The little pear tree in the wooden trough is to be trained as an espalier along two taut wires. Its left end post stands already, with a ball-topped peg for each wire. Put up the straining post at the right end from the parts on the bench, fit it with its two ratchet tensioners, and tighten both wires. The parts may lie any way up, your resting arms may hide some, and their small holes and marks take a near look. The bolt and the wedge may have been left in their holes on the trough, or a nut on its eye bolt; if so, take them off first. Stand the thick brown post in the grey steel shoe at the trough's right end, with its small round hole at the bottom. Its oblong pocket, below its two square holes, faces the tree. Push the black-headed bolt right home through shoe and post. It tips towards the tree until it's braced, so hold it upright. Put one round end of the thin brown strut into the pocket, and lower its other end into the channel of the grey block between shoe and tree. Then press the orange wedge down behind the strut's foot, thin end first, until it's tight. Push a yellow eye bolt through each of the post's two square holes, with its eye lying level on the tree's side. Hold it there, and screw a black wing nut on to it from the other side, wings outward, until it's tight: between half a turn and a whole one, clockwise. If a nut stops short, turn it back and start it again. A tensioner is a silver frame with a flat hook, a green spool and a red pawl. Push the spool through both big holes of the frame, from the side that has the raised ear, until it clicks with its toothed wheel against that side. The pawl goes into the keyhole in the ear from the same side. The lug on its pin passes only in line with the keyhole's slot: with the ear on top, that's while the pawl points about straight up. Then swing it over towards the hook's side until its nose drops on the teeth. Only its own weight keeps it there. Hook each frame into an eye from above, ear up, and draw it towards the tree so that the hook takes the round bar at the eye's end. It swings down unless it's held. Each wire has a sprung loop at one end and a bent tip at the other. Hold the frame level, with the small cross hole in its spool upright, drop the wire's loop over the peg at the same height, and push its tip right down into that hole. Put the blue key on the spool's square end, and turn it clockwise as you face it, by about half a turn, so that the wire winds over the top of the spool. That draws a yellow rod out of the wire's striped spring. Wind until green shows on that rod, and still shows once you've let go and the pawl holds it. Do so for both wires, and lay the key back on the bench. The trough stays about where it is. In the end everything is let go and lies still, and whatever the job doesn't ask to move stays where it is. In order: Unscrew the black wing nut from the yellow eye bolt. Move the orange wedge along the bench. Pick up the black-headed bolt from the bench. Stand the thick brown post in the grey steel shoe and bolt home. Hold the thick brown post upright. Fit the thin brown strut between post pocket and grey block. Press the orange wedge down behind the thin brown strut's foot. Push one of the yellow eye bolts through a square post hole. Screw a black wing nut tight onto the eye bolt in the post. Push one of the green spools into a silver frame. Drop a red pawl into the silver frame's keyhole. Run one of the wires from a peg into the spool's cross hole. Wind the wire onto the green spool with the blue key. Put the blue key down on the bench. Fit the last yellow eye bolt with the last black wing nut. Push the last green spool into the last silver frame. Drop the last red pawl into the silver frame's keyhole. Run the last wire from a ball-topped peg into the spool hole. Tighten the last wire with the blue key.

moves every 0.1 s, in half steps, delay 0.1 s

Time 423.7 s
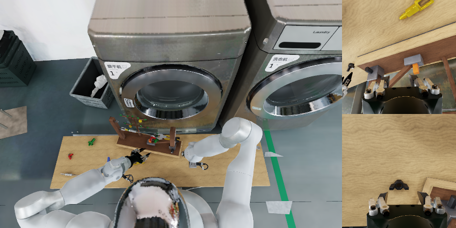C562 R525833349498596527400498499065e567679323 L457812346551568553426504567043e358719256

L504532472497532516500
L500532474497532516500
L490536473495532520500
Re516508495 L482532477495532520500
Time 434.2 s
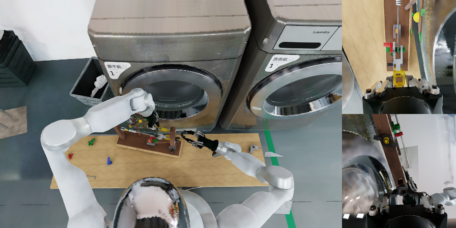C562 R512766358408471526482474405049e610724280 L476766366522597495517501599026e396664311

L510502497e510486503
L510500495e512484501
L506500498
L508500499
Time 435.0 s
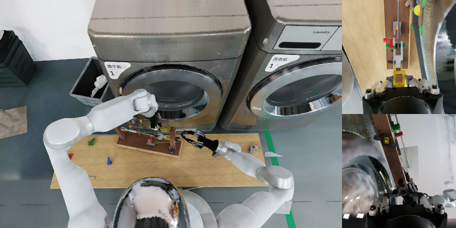C562 R513766358408471526482474405049e611724280 L479766366522597495517501599026e399663312

L510500497e512484501
L506498498
L508498499
L512500497
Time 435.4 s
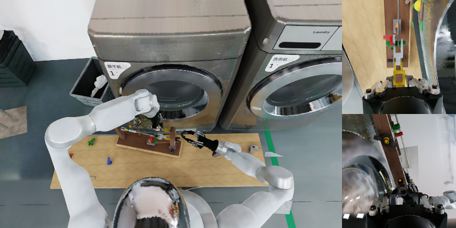C562 R513766358408471526482474405049e611724280 L481766365522597495517501599026e401661313

L514500497
L516500495
L516500497e516488503
L516498497e518484503
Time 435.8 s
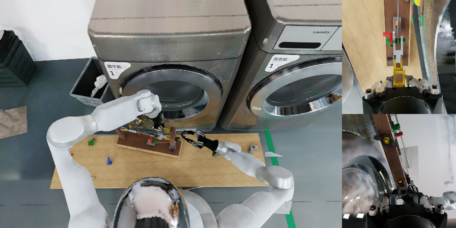C562 R513766358408471526482474405049e611724280 L484767365523597495517501599026e403661313

L510498499
L512500497
L514500497
L516498497
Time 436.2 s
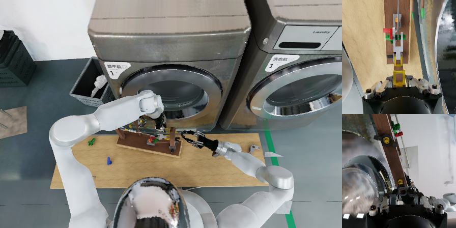C562 R513766358408471526482474405049e611724280 L486767364522597495517501599026e405659314

L516498497
L514500497
L510500499e514488501
L510498499e512488501
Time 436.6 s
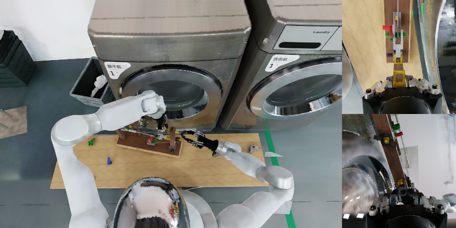C562 R513766358408471526482474405049e611724280 L488767364522597495516501599026e407659314

L500500500
L500500500500500500490
hold
hold
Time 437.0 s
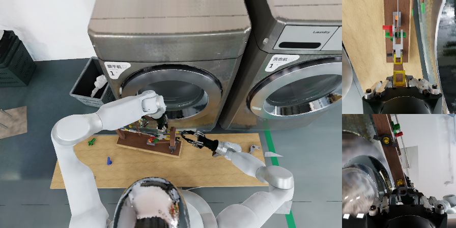C562 R513765358408471526482474405049e610724280 L488767364522597495517501599026e408658314

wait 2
R498500504
R496500506500496500490
R491502507
R491500509500496500490e491526491
R493500508e493530483
R499494514502500500490
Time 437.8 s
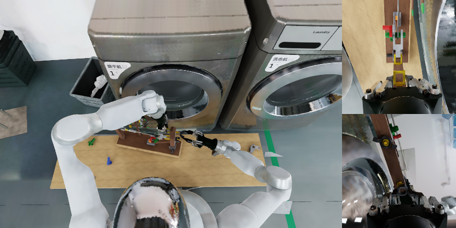C562 R511766359407472523485474405049e609726280 L488767364522597495516501599026e408658314

R499496508
hold
hold
hold
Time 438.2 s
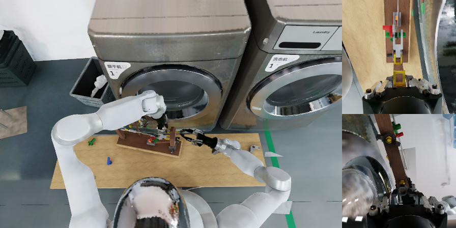C562 R511766360407472522485475404049e609728279 L488767364522597495516501599026e408658314

hold
R496502498
R494502498498500502490
R492502499
R492500501e495522486
R492500501e495524482
R496492506
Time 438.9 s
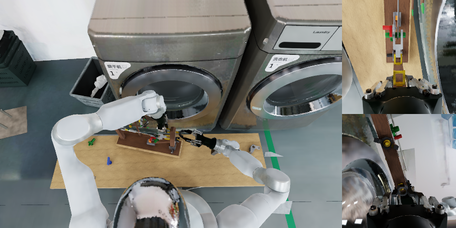C562 R509767359407472522485473405049e608730278 L488767364522597495516501599026e408658314

R494492506
R492498501
R490500501e493520487
R490500501e493524483
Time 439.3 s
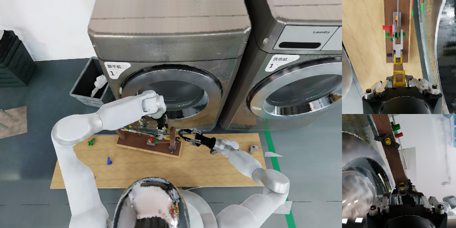C562 R508766360406472522485474405049e607732277 L488767364522597495516501599026e408658314

R494492506
R494494504
R492498501
R490496501e493518491
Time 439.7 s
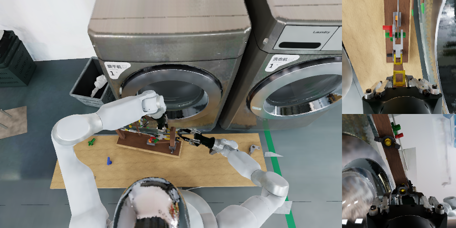C562 R507766360407472523485474405049e607735275 L488767364522597495516501599026e408658314

R490496501e491520487
R492494501
R490496501
R490496501
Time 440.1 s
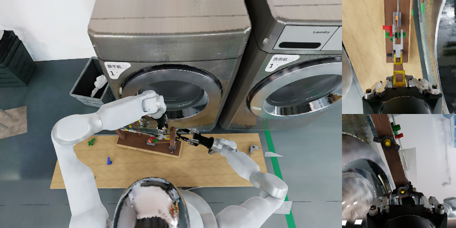C562 R506766361407472523485473405049e606737274 L488767364522597495516501599026e408658314

R492496501
R500500500
hold
hold
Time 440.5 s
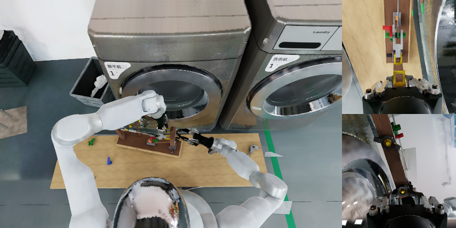C562 R506766361407472523485474405049e606737274 L488767364522597495516501599026e408658314

hold
hold
R498500500484500503490
R498498500468500506490
R500498498464500506490
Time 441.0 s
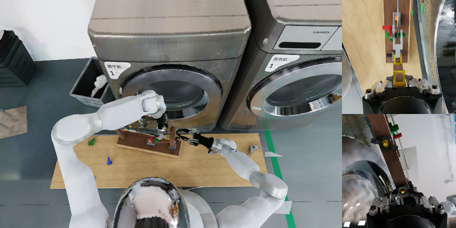C562 R506766361407473526486462409049e607736273 L488767364522598496516501599026e408658314

R500498498466500506490
R500498498466498506490
R500498498464498506490
R500498498466500506490
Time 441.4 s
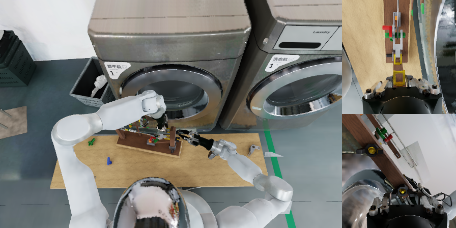C562 R506766361408476531488441420049e610733271 L488767364522598495516501599026e408658314

R500498498465500508490
R500498500463500508490
R498498500464500506490
R498498500466500506490
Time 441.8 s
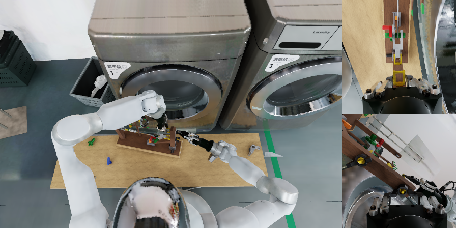C562 R506767362410481538492419442049e613730268 L488767364522598496516501599026e408658314

R500496498466498506490
R500496498466498506490
R502496500466500506490e513488485
R500496500465500508490
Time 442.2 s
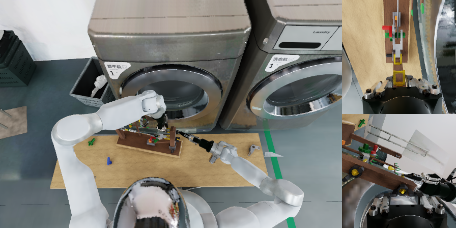C562 R506767362410487541496408462049e616727266 L488767364522598496516501599026e408658314

R500496500465500508490
R500496500466500506490
R502496500466498506490
R502496502466498506490
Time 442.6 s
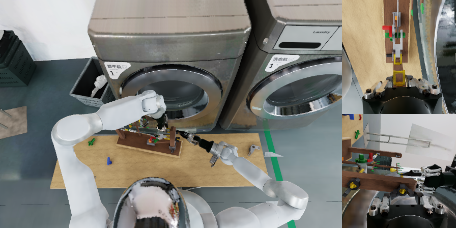C562 R506767362410493544502401489049e618725264 L488767364522598495516501599026e408658314

R502496502466500506490
R502496502468500506490
R502496502468500506490
R502496504466500506490
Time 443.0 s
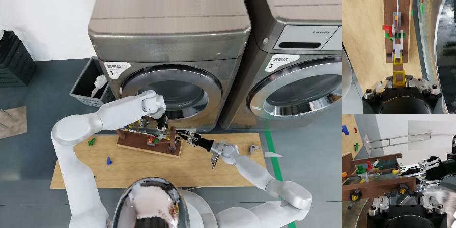C562 R505767361410501544508402519049e620721263 L488767364522598495516501599026e408658314

R502496504466498506490
R504496502466498506490
R504496502466500506490
R502496504468500506490
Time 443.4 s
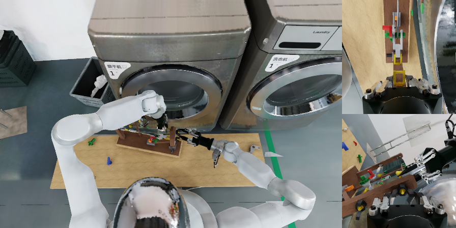C562 R505767361409509541512411545049e621718264 L488767364522597495516501599026e408658314

R502496504468500506490
R502498504466500506490
R502498504466500506490
R504498504466500506490
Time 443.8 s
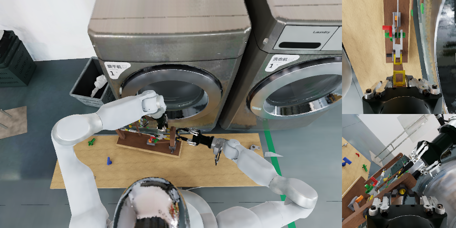C562 R505767361409514538515425564049e621716265 L488767364522597495516501599026e408658314

R504498504466500506490
R504498504466500506490
R502498506466500506490
R500498506468500506490e496508506
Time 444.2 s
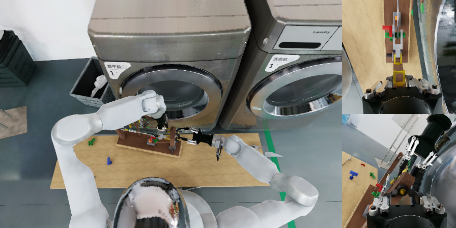C562 R505768361408519533518446582049e621714267 L488767364522597495516501599026e408658314

R498498506468500506490e494512506
R497498508466502506490
R500498506466500506490
R500498506482500505490
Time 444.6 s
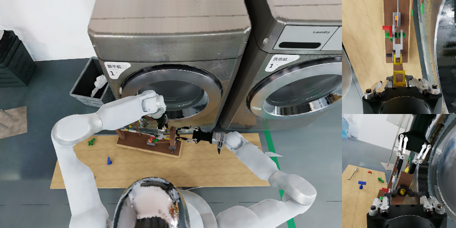C562 R505768361407523527519470593049e620716269 L488767364522598495516501599026e408658314

R500498506
R502498504
R502498504
R500500500
hold
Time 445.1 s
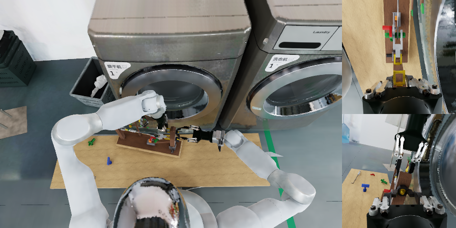C562 R505768361406523526519475595049e620716270 L488767364522598495516501599026e408658314

hold
hold
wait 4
R500500500500500500520
R500500500500500500520
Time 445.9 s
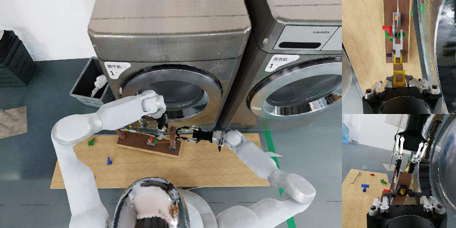C562 R505768361406523526520475595050e620716270 L488767364522597495516501599026e408658314

R500500502500500500518
R502500500500500500506
hold
hold
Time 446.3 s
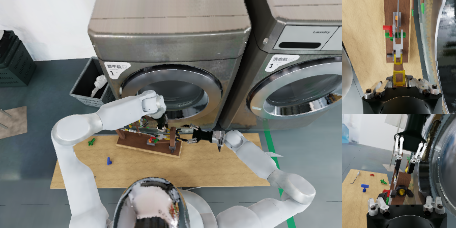C562 R505767361406523526520475595068e620716269 L488767364522597495516501599026e408658314

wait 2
R500500500516500497500
R500500500532500494500
R500500496535500492500
R500500496535500492500
R498498496536500494500
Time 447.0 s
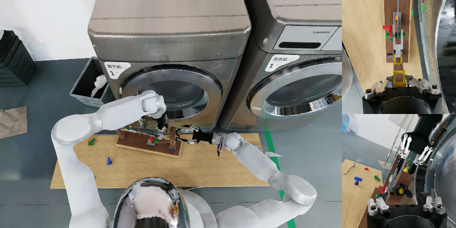C562 R505768362407521531518453587068e620716268 L488767364522597495516501599026e408658314

R498498496536500494500
R498498498537500492500
R498496500536500494500
R496496498536500494500e497520484
